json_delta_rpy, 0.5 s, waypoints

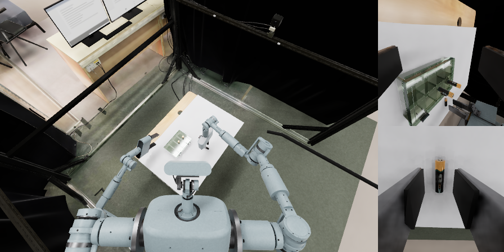R 552 -125 51, -5 -8 -100, 84 -53 0, 32. L 562 260 129, 67 -45 -59, 48 -34 81, 87. Camera 61 -11 1350, 45 1 -89, 2 -100 -1

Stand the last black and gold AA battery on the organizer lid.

{"right": {"position": {"x": -0.7, "y": -8.9, "z": -38.1}, "rotation": {"roll": 0.1, "pitch": -0.2, "yaw": -1.1}}, "left": {"position": {"x": -0.1, "y": 0.0, "z": -0.2}, "grip": 1.00}}
